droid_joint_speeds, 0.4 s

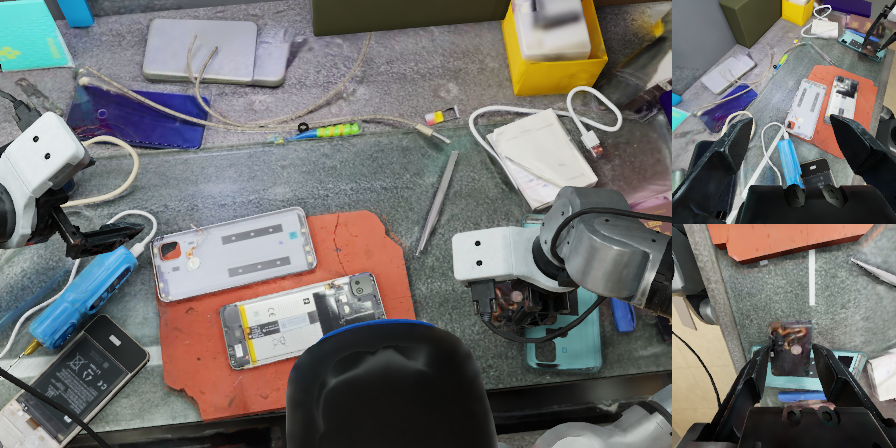R joints -79 -83 71 -32 40 55 56, 223 -167 46, -1 17 -99, 99 -11 -3, 46. L joints -61 86 -30 13 -46 37 -75, 323 212 159, 38 -68 -63, -87 -50 1, 81. Camera -68 46 882, 42 -5 -90, -11 -99 0

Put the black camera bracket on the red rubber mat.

[-0.44, 1.23, 0.17, 0.96, -0.29, 0.04, 0.28, 1.00, 0.00, 0.00, 0.00, 0.00, 0.00, 0.00, 0.00, 0.00]
